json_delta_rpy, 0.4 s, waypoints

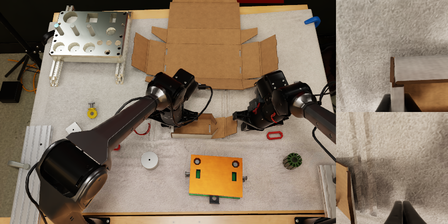R 289 -140 31, 1 34 -94, -2 -94 -34, 0. L 299 72 34, -1 1 -100, -5 -100 -1, 8. Camera 11 33 853, 37 6 -93, 0 -100 -7

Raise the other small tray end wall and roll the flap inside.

{"right": {"position": {"x": 2.1, "y": 27.4, "z": -6.8}, "rotation": {"roll": -0.1, "pitch": 0.6, "yaw": -1.3}}, "left": {"position": {"x": 0.2, "y": 0.3, "z": 0.0}, "rotation": {"roll": 0.1, "pitch": 0.0, "yaw": 0.1}, "grip": 0.00}}
